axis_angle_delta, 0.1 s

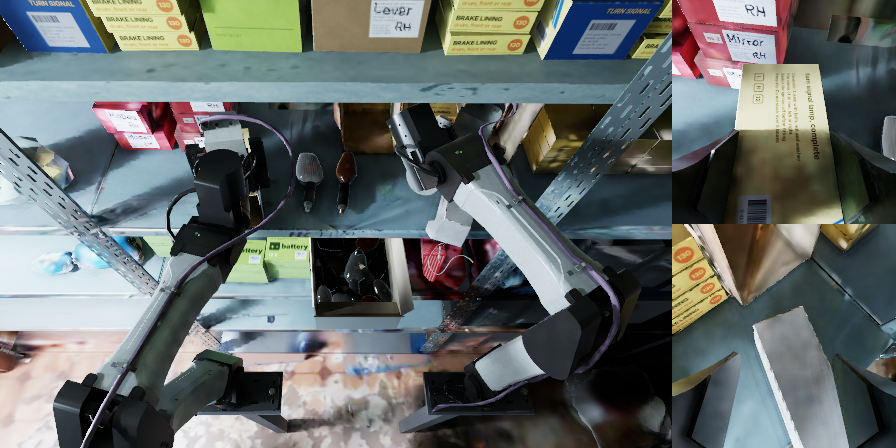R 352 -202 111, 65 -62 -43, -67 -74 6, 74. L 368 230 111, 97 18 -17, 18 -98 -2, 72. Camera -119 41 679, 52 -1 -85, 0 -100 1

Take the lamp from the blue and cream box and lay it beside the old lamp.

right position: 0.0 0.0 0.0; gripper: 7.5
left position: 0.3 -0.4 -0.2; rotation: -0.79 -0.56 -0.27 1.9; gripper: 6.2
